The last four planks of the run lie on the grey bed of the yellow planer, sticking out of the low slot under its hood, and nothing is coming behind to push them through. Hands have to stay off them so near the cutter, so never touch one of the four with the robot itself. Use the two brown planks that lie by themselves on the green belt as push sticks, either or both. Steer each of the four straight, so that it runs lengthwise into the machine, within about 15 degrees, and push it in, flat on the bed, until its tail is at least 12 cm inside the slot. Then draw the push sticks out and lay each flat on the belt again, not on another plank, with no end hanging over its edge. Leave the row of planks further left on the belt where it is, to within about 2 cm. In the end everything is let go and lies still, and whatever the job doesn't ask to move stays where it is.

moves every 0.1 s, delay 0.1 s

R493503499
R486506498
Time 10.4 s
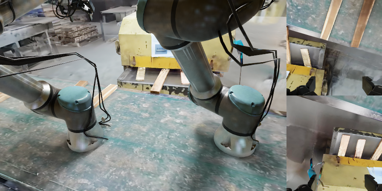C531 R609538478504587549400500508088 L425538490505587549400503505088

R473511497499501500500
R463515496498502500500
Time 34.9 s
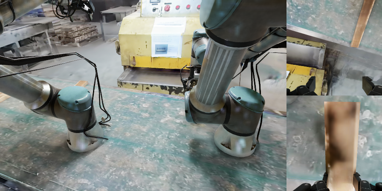C531 R564628448502600505403500523048 L425538490505587549400503505088

R547506480
R530505487
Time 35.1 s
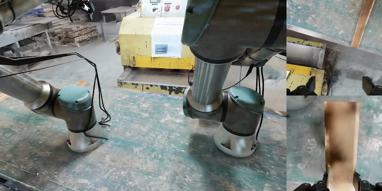C531 R572628445502600504403501523048 L425538490505587549400503505088

R515504492
R506504494
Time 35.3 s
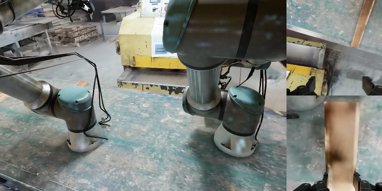C531 R577628443502600504403501524048 L425538490505587549400503505088

R502503496
R500503496
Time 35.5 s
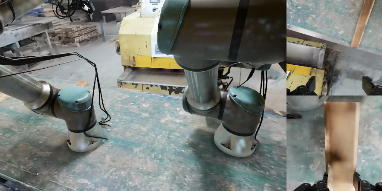C531 R578629443502600504403501523048 L425538490505587549400503505088

R499503497
R498503497
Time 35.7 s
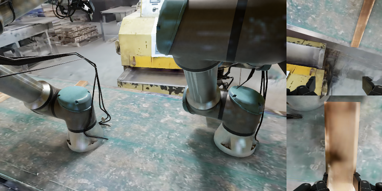C531 R578629443502600504403501523048 L425538490505587549400503505088

R498503497
R498503497
R498503497
R498503497
R498503497
R498503497
R498502498
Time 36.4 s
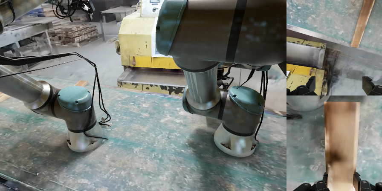C531 R578629442502600504403501523048 L425538490505587549400503505088

R499501499
hold
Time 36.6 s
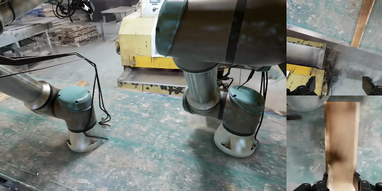C531 R578629442501600504403500523048 L425538490505587549400503505088

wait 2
R502500510
R505500520
R508502538
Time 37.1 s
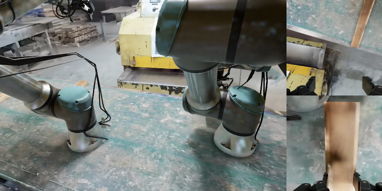C531 R578630442501600504403500524048 L425538490505587549400503505088

R511503552
R515504567501500500490
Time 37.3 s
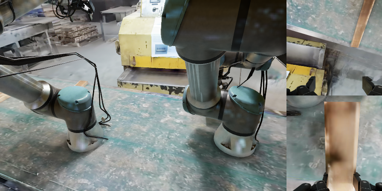C531 R578630446501600504403500524048 L425538490505587549400503505088

R518505577
R520505584502500500490
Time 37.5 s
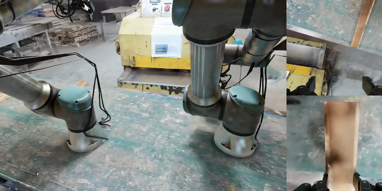C531 R580630453501600504403500524048 L425538490505587549400503505088

R522506589503500500490
R522506591503500499490
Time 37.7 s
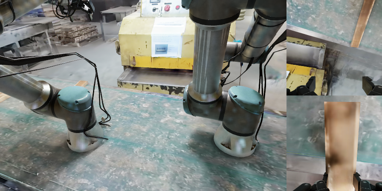C531 R582630463501600505403500524048 L425538490505587549400503505088

R522506592503500499490
R522507592503500499490
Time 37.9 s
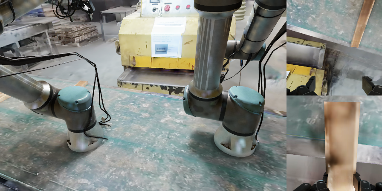C531 R585631473501600506403500524048 L425538490505587549400503505088

R523508592504500499490
R523509592504500499490
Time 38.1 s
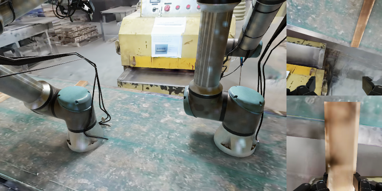C531 R587632484502600507403500524048 L425538490505587549400503505088

R523510592505500499490
R523510592505500499490
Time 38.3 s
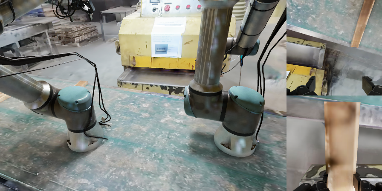C531 R590633495502600508403500524048 L425538490505587549400503505088

R523510591505500499490
R521509583504500499490
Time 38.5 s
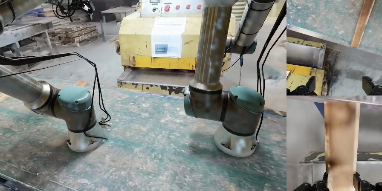C531 R593634506502599510403500524048 L425538490505587549400503505088

R518508575504500499490
R513506554
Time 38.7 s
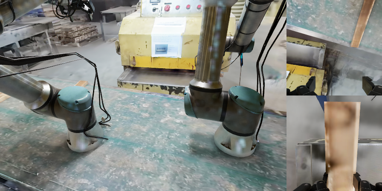C531 R595635516503599512403500524048 L425538490505587549400503505088

R508504536
R505502521
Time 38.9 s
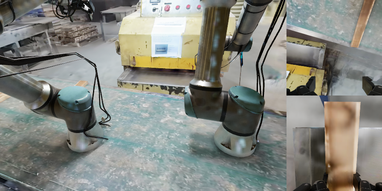C531 R597636523503599513403500524048 L425538490505587549400503505088

R503501511
R501500505
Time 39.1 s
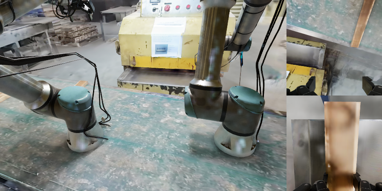C531 R598636527503599514403500524048 L425538490505587549400503505088

hold
hold
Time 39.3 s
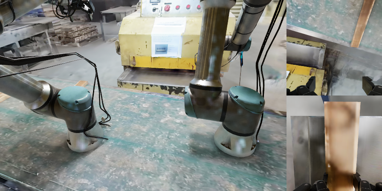C531 R598636528503599514403500524048 L425538490505587549400503505088

hold
R500500498
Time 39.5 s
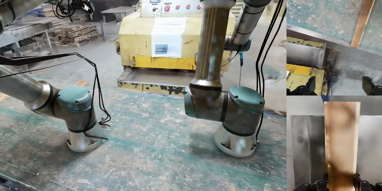C531 R598636528503599514403500524048 L425538490505587549400503505088

R500500498
R500500498
R500500498
R500500498
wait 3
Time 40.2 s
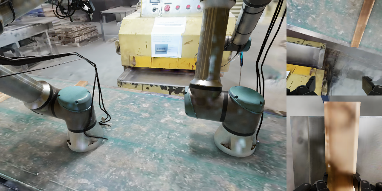C531 R598636528503599514403500524048 L425538490505587549400503505088

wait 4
R496498484499500500490
R492496467
R485493439497500501490
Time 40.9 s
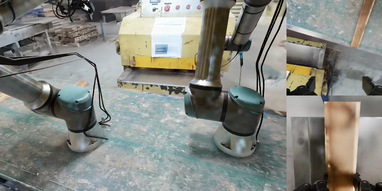C531 R598636526503599514403500523048 L425538490505587549400503505088

R479491416496500501490
R475489399495500501490
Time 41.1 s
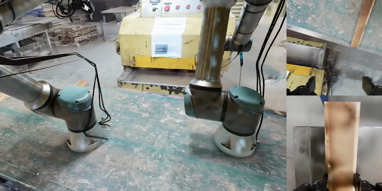C531 R596635520503599514403500523048 L425538490505587549400503505088

R472488389494500501490
R468486385494500501490
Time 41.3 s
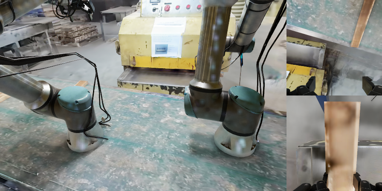C531 R594634509503599512403500524048 L425538490505587549400503505088

R466484383495500501490
R457477388495500501490
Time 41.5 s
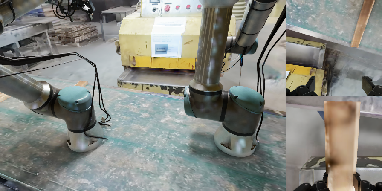C531 R590632495502600509403500524048 L425538490505587549400503505088

R449471393496501501490
R437473401498502500490
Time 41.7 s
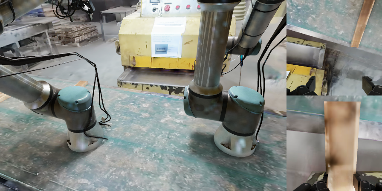C531 R586629482502600507403500524048 L425538490505587549400503505088

R427476406500503500490
R418487412502505499490
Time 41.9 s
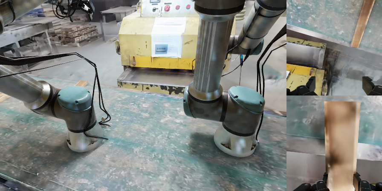C531 R578625470502600506403500524048 L425538490505587549400503505088

R411496417503506499490
R407503420505507498490
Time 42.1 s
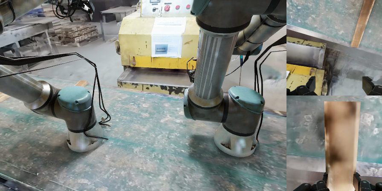C531 R569622459502600507403500526048 L425538490505587549400503505088

R405508423505508498490
R404510423506508498490
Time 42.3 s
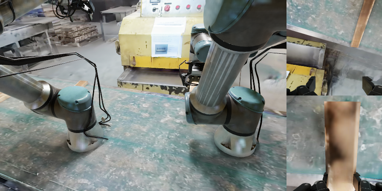C531 R557623450503600509404500529048 L425538490505587549400503505088

R404510424506508498490
R404510424507508498490
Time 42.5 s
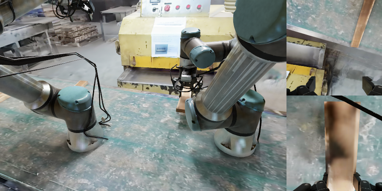C531 R546624441504599511405501532048 L425538490505587549400503505088

R404511424507509498490
R416520435506508498490
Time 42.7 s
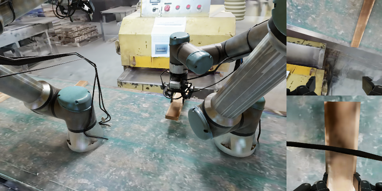C531 R534625432506599513406501535048 L425538490505587549400503505088

R429531444505506499490
R451537461504504499490
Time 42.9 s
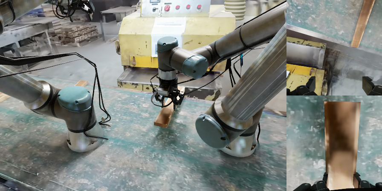C531 R524627424507599516408501538048 L425538490505587549400503505088

R469541474503503499490
R483532485
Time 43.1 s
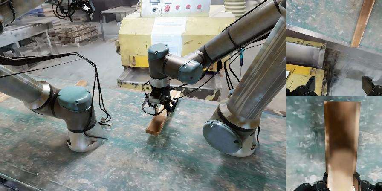C531 R517631419508598517408500540048 L425538490505587549400503505088

R492523492
R497513496500500500540
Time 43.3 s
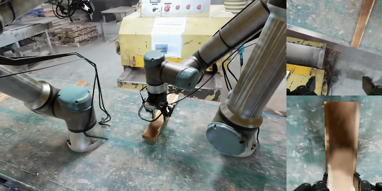C531 R514635417508598518409500541048 L425538490505587549400503505088

R499507498500500500540
R500503499500500500540
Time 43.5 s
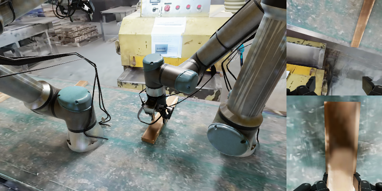C531 R513637416508598518409500541048 L425538490505587549400503505088

R500502499500500500540
R500501499499500500534
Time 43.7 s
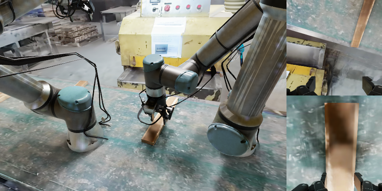C531 R513637416508598519409500541062 L425538490505587549400503505088

R500501498499500500519
R500501498499500500505
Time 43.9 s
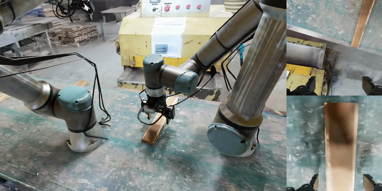C531 R513637416508598518409499541086 L425538490505587549400503505088

hold
hold
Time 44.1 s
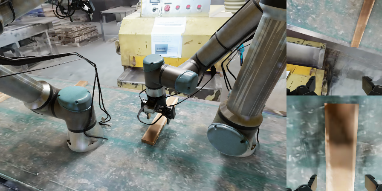C531 R513637416508598518409500541088 L425538490505587549400503505088

hold
R500487497
R498472495
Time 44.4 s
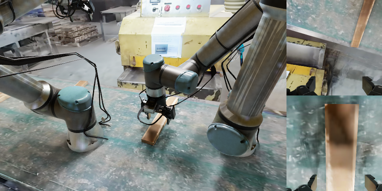C531 R513637416508598518409500541088 L425538490505587549400503505088

R496448491
R493428487
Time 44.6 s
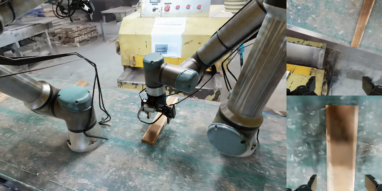C531 R513635415508598518409500541088 L425538490505587549400503505088

R494428487
R495433487
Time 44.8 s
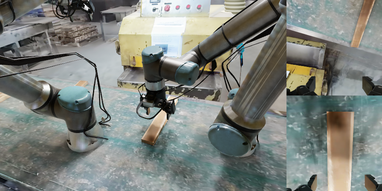C531 R512627414508598517409500541088 L425538490505587549400503505088

R497452491
R498470494
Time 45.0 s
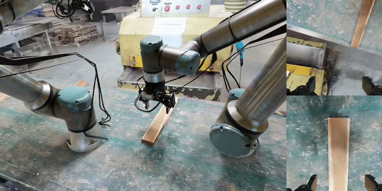C531 R512619412508598517409500541088 L425538490505587549400503505088

R499483497
R499492498
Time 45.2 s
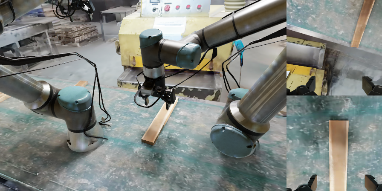C531 R512615411508598517409500541088 L425538490505587549400503505088

R499496499
R499498500
